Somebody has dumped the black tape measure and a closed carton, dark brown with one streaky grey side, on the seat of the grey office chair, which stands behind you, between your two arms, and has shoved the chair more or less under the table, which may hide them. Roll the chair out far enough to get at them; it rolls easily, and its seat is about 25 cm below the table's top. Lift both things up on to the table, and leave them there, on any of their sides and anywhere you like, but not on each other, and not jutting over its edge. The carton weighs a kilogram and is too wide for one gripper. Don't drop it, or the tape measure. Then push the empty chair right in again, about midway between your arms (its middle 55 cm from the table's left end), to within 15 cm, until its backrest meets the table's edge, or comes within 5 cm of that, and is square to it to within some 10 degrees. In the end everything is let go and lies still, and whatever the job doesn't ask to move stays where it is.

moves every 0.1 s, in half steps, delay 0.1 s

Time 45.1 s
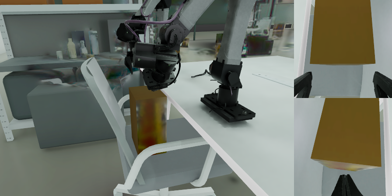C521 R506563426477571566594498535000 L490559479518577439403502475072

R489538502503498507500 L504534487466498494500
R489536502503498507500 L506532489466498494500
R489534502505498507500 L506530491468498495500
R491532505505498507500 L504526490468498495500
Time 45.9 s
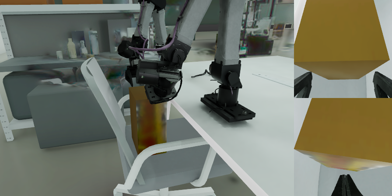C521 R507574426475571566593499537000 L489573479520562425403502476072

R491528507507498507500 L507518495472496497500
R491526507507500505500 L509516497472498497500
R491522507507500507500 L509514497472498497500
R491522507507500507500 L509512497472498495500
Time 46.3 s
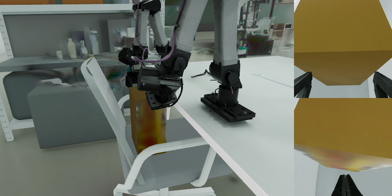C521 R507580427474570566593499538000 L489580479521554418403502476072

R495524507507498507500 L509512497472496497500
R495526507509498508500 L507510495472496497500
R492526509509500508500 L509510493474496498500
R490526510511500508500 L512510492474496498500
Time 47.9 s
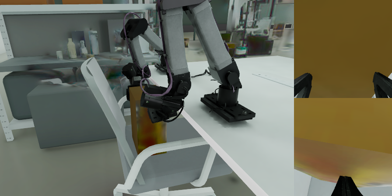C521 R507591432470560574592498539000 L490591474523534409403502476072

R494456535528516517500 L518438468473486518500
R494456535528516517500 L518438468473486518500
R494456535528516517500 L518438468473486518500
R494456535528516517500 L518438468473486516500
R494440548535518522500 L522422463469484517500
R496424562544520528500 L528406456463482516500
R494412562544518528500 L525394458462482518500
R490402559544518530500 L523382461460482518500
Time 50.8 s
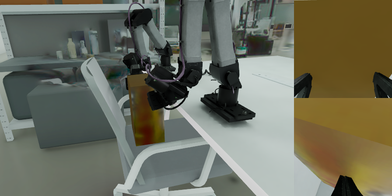C521 R503575433453548574584499554000 L489575476518529406402503482072

R499354557543538548500 L514348476459490526500
R504358558543540546500 L518348477459490524500
R511362557541542545500 L522348477459490524500
R515364557539544545500 L522348479459490524500
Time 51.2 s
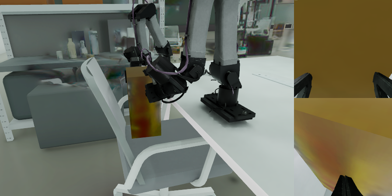C521 R500567434448540576583500556000 L488566477513526405401502487072

R517366556537546545500 L524346480459490524500
R519366554535546546500 L524348480459490524500
R521368554535546546500 L523350482461490524500
R525384553529546545500 L524370480463488524500
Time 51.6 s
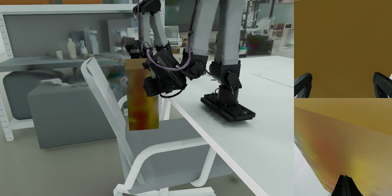C521 R498560435446532578582499557000 L487556478510523403400501490072

R530398552525546543500 L526390478466486523500
R532408552519548542500 L526408478468486521500
R532410550517548541500 L526416478470484521500
R532412550517548543500 L526416478470484523500
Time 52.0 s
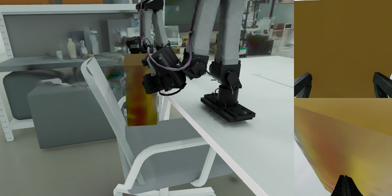C521 R497558435445529579582498558000 L487553478509521403400501491072

R532414550517548541500 L526414478470484523500
R532416550517546541500 L526414478470484523500
R532416550515546541500 L526414478470484523500
R532418550515546541500 L526414478470484523500
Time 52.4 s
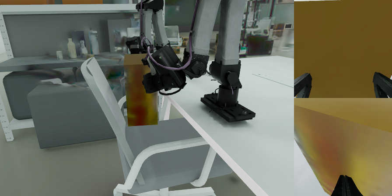C521 R497557435445528579582498558000 L487554478509522403400502491072

R532420548515546541500 L526412478469484525500
R532420548515546541500 L526412478467484525500
R532420548515546541500 L526410476467484525500
R532420550515546541500 L526410476467484525500
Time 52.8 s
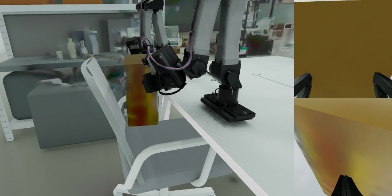C521 R497557435445528579582498558000 L487554478509522403400502491072

R532420550515546541500 L526410476467484525500
R530404550517546541500 L526394480465486525500
R530390550517548543500 L527380482463488524500
R528372549519548546500 L527362484459488526500
R526364547519548546500 L527352484457490525500
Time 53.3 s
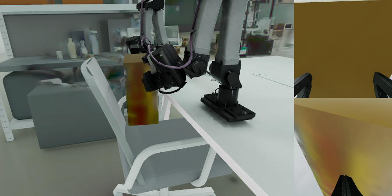C521 R497553436445524580582500557000 L488551479509521403400503492072

R523366546519546542500 L527348484457490525500
R525370545520546538500 L527350486459490526500
R529374545518546536500 L529350487459490524500
R533376546516546535500 L530350489459490524500
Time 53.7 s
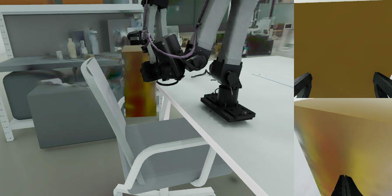C521 R496544436444517581583501556000 L487542479506515401400501494072

R537378547512546537500 L532352489461488524500
R539382547510546534500 L533356487461488524500
R541386547510546534500 L533358487464488522500
R543390548508544534500 L533358487464488522500
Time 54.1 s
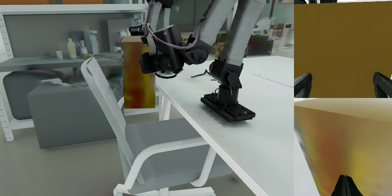C521 R496535437446512583584500554000 L488532480505510401400500495072

R543394548508544534500 L531354485464488522500
R541392547506542534500 L531350485463488524500
R539402545504542535500 L529366485465488525500
R541414545502542535500 L529380485465488525500
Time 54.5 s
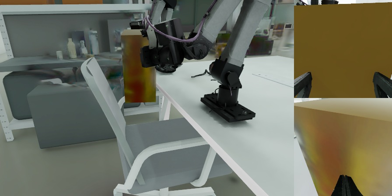C521 R496530437447509584585498553000 L488525481504507400400501496072

R541426545502542535500 L529392483467488525500
R541432545501540533500 L529398485469488525500
R541432545500540535500 L529398485467488525500
R541432545500540536500 L529396485467488527500
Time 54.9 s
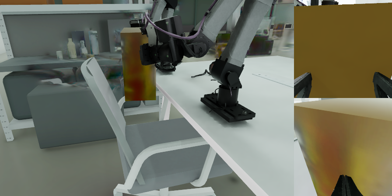C521 R496529438447509585585497553000 L488525481504508400400502496072

R541430545500540536500 L529392483467488529500
R541430544500540536500 L529392483467488529500
R545410546500540538500 L533378487465488528500
R551390547501540541500 L536360490464486530500
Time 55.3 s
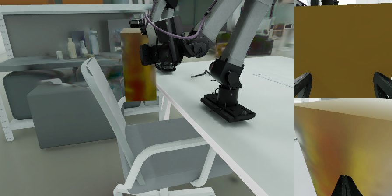C521 R496529438448509585585496553000 L488526481505508400400503496072

R549392547501540541500 L537360488462486530500
R551384547501540543500 L540354491462486530500
R555384548500540538500 L541358495465486527500
R564382551500540536500 L553360501469484525500
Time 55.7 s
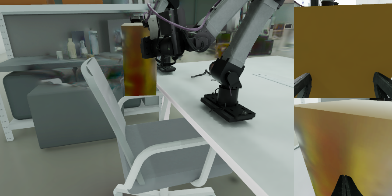C521 R497522438448506585585499552000 L489519481505506400400500495072

R572380555500540536500 L558358506469482525500
R582394556500540535500 L567374513472478524500
R588410557499540530500 L572394516474476522500
R592424558499540528500 L578410521478476521500
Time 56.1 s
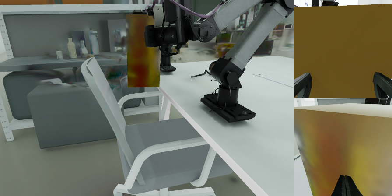C521 R502513441451504587587502549000 L494511484508503400400499492072

R593432560500542526500 L583422524479474519500
R593440560500542526500 L585434527481474519500
R594448557498542524500 L586446529481474519500
R592454554498540522500 L589450527483472517500
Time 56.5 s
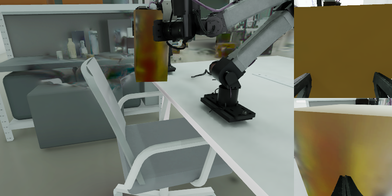C521 R510510446457503590590503543000 L499508488512503401401499488072

R591460552498540522500 L591454528483472517500
R587462551500538524500 L591454528483470517500
R581464548500536524500 L589456527483470517500
R565466537502530525500 L576458517483472517500
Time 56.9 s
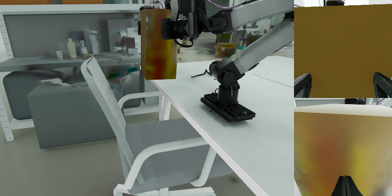C521 R521510452468504595595503532000 L508508493518504402402499482072

R555466532502526525500 L571460514483474517500
R546468528502524525500 L567462513483476515500
R544468528502522525500 L567460513481476515500
R538466525504520525500 L561462510481478515500
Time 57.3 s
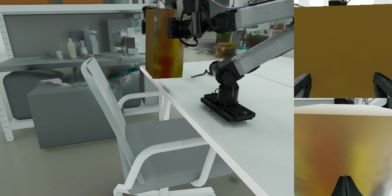C521 R527510455476505597597503524000 L512508496522504403402499478072

R533464522504516527500 L559460508481478517500
R527464519504514525500 L556458507481478517500
R525464520504512525500 L555458509481478517500
R523462520504512527500 L555458509479478517500
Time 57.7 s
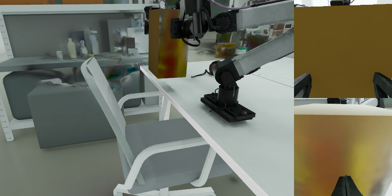C521 R531510456481505598598503519000 L515508497524504403403499475072

R519462519506510527500 L555460509479478517500
R512460514506506527500 L548458504479480517500
R500460510506500527500 L540456503479484517500
R491460507506496527500 L535458500479486517500
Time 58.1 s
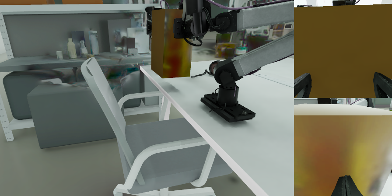C521 R535510458489505599599503511000 L518508498528504404404499472072

R485460506506492527500 L531458499479488517500
R483460505506492527500 L531456499479488517500
R481460505506490527500 L529458499479488517500
R479460505506488527500 L527456498479490517500
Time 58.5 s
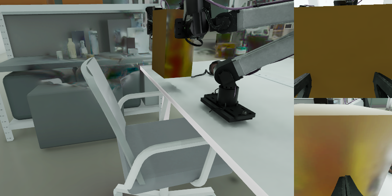C521 R537510458492505600600503508000 L519508498530504405405499470072

R477460504506488527500 L527456498479490517500
R475460504506488527500 L527456498479490517500
R475460504506486527500 L527456498479490517500
R475460504506486527500 L524456500479490517500
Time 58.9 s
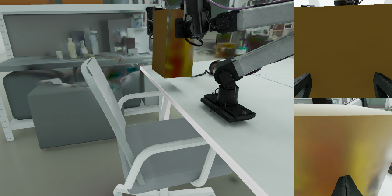C521 R537510458493505600600502507000 L520508498530504405405499470072

R473460504506486527500 L524456500479490517500
R486464510506492527500 L534462504479488517500
R497470516504498527500 L543466507481486517500
R509476520502504527500 L553472511481484517500
R510482522502504525500 L555476509483484515500
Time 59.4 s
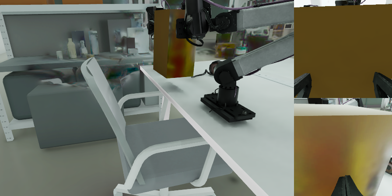C521 R540511459499505600600503501000 L522509499533504406406499467072

R503488521500500524500 L551480509483484515500
R491492519500494526500 L547484508483486515500
R479500519499486528500 L541488507483490515500
R470506519499482530500 L539492507485490516500
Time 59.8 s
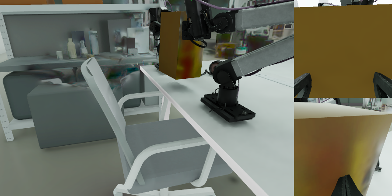C521 R550513462518507598598501482000 L529511501540506409408498460072

R462512520499480530500 L535498506487492514500
R454514519497474532500 L530504503487492514500
R444514517497470532500 L520508501490496512500
R438514516496468534500 L514510498490496512500
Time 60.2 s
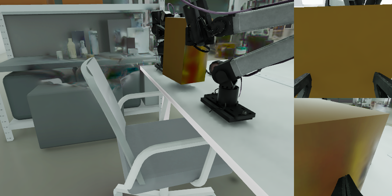C521 R556520463526511596597498474000 L533518502543511410410500457071

R433500515500466536500 L511492498486498512500
R431496515500466536500 L511486498484498511500
R433492515502468539500 L511480496484496511500
R433490515502468539500 L511476496482496513500
